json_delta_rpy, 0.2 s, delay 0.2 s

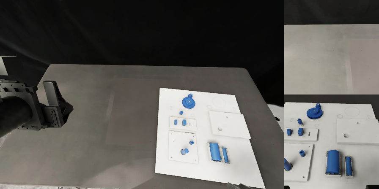R 165 -258 110, 81 -6 -58, -7 -100 0, 30. L 344 243 236, 78 -3 -62, -3 -100 1, 74. Camera 212 8 533, 52 1 -85, 1 -100 0

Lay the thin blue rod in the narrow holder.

{"right": {"grip": 0.41}}
